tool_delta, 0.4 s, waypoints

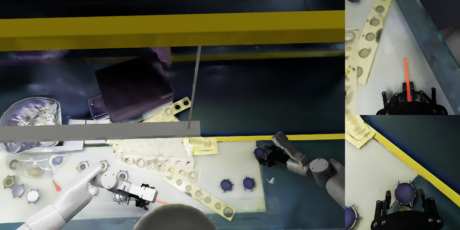R 372 1141 323, -50 72 48, 69 1 72, 56. L -86 1168 144, 62 77 -17, -27 1 -96, 6. Camera 1181, 0 92 40, 100 0 0

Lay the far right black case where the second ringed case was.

R500502513499500500501 L516500478500500499495
